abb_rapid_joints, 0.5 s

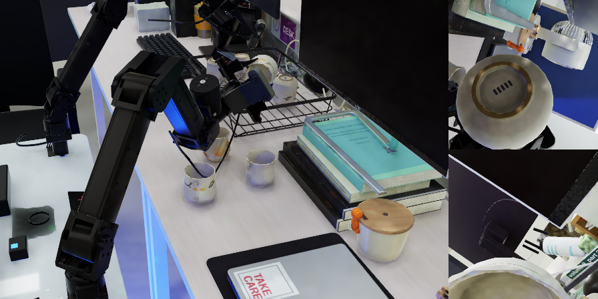R joints 45 132 76 74 18 54, 469 80 190, 87 41 29, 44 -35 -83, 67. L joints 5 125 116 -64 72 -36, 472 187 217, 19 -93 -30, 35 -22 91, 87. Camera -10 -1026 674, 29 82 -50, 94 -33 0
T_ROB_R: MoveAbsJ [44.5,132.0,75.5,74.4,18.2,53.9], vmax, fine, tool0;
T_ROB_R: g_MoveTo 67.1;
T_ROB_L: MoveAbsJ [5.5,125.3,116.4,-63.8,71.8,-35.7], vmax, fine, tool0;
T_ROB_L: g_MoveTo 87.3;

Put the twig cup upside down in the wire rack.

T_ROB_R: MoveAbsJ [44.5,131.7,75.7,74.5,18.0,54.0], vmax, fine, tool0;
T_ROB_R: g_MoveTo 45.7;
T_ROB_L: MoveAbsJ [4.3,124.2,113.5,-58.4,71.4,-39.5], vmax, fine, tool0;
T_ROB_L: g_MoveTo 87.7;
